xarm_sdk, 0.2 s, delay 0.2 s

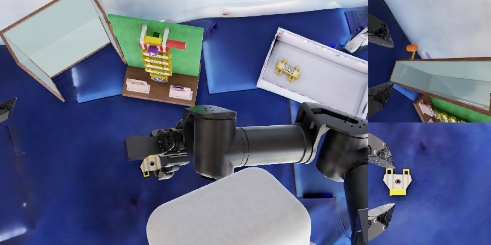R 271 93 65, 0 38 -92, 100 0 0, 65. L 468 416 192, 53 -58 -62, -73 -68 1, 65. Camera 151 33 1132, 18 -3 -98, -15 -99 0
right.set_servo_cartesian([271.0, 93.4, 65.4, 179.9, -22.6, 89.9])
right.set_gripper_position(599)
left.set_servo_cartesian([468.4, 415.9, 192.5, 179.5, -51.5, -46.8])
left.set_gripper_position(594)

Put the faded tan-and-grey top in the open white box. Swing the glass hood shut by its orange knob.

right.set_servo_cartesian([270.6, 93.4, 65.3, 179.9, -22.5, 89.9])
right.set_gripper_position(594)
left.set_servo_cartesian([531.8, 417.8, 175.6, 180.3, -51.6, -47.9])
left.set_gripper_position(600)
